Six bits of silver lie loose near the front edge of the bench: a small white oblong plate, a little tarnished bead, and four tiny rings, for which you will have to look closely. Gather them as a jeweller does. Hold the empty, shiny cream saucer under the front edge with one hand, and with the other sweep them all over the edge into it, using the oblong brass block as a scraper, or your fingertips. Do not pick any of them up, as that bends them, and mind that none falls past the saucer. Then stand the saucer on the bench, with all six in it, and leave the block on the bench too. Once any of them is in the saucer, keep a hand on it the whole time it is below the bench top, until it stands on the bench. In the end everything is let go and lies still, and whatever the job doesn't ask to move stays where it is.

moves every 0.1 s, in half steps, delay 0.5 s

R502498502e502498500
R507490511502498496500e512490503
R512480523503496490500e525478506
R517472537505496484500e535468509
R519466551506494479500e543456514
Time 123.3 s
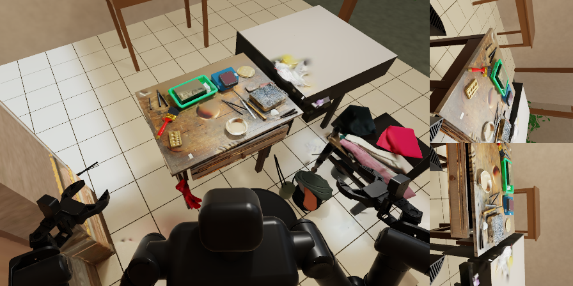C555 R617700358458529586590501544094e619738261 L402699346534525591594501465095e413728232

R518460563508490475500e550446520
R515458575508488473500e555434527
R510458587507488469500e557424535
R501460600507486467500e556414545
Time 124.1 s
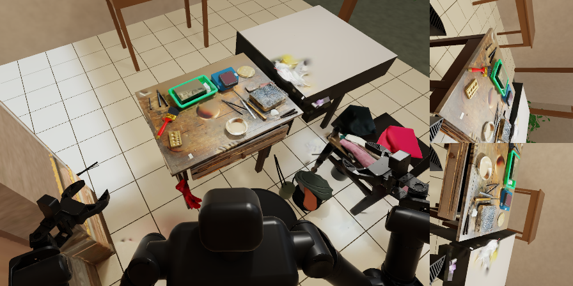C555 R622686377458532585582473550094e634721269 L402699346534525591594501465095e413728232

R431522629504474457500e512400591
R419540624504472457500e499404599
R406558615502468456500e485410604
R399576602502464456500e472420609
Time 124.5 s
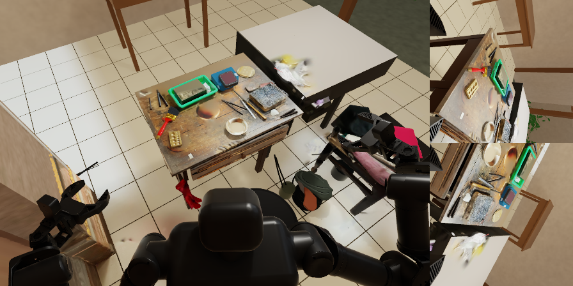C555 R616679405457540581560446558094e643700284 L402699346534525591594501465095e413728232

R391588586502462456500e460428608
R394600570500460458500e449436605
R390608552498458458500e439448604
R399618533496458460500e433460597
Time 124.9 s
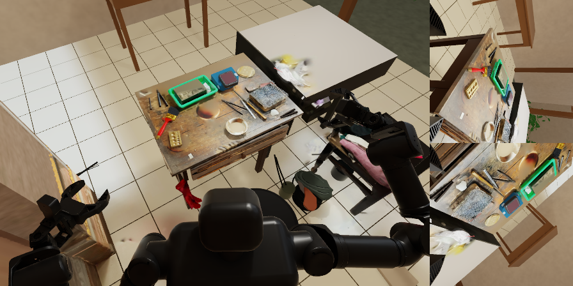C555 R600684427455548575531430564094e643683300 L402699346534525591594501465095e413728232

R401616515497456464500e428470589
R414614502495458466500e427480581
R425608491493460468500e428488571
R434598482493462472500e431494561
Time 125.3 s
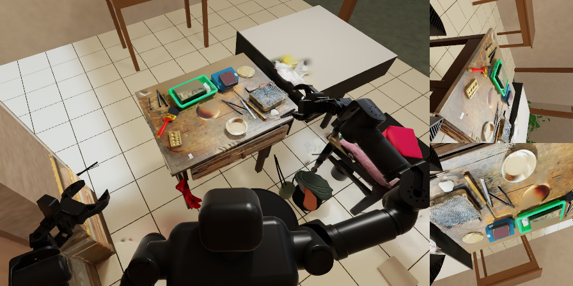C555 R577703441451562562489425566094e634670322 L402699346534525591594501465095e413728232

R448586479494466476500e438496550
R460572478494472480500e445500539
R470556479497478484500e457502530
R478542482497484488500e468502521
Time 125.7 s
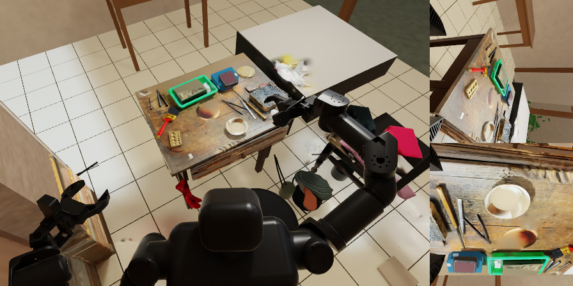C555 R555727441451576542448436556094e618664340 L402699346534525591594501465095e413728232

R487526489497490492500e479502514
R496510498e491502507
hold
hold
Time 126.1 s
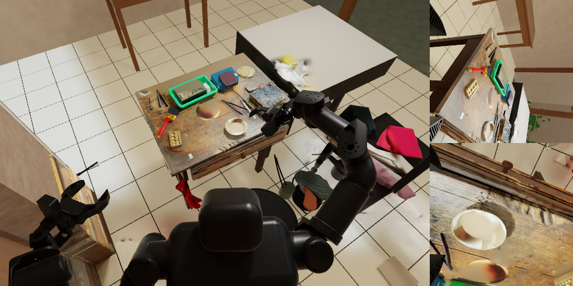C555 R547739437454583531432444547094e609664347 L402699346534525591594501465095e413728232

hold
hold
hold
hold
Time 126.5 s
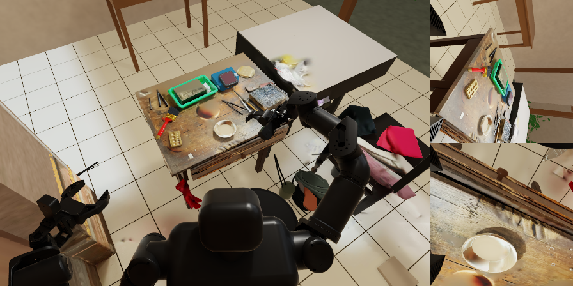C555 R546742436455585528428447545094e606664349 L402699346534525591594501465095e413728232

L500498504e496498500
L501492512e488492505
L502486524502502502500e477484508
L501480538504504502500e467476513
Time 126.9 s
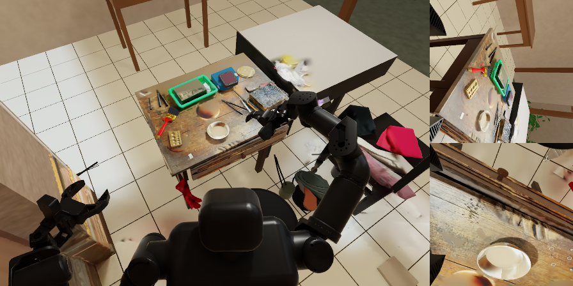C555 R546742436455585528428447545094e605664349 L402699346534525591594501465095e413727232

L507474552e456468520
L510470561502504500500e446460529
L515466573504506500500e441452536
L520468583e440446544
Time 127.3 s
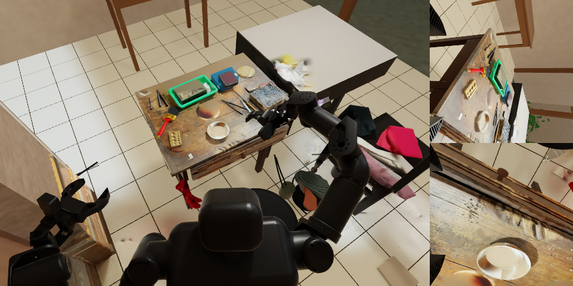C555 R546742436455585528428447545094e605664349 L402697349534524591594502465095e410725233

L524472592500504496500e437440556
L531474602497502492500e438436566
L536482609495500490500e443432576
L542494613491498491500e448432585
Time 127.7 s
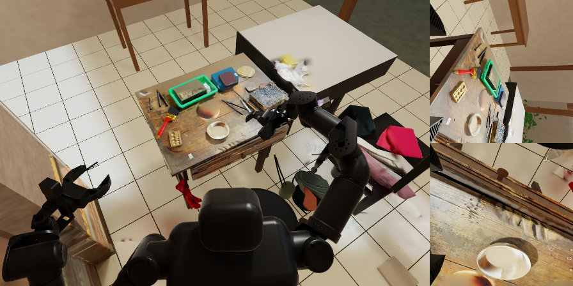C555 R546742436455585528428447545094e605664349 L404689364536521591593503463095e399716240

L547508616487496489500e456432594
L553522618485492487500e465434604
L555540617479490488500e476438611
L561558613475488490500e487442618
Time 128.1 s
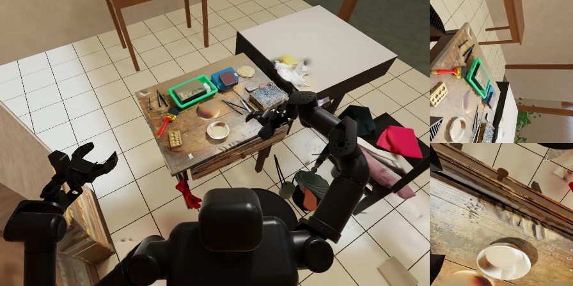C555 R546742436455585528428447545094e605664349 L410683385537520591593498463095e388704254

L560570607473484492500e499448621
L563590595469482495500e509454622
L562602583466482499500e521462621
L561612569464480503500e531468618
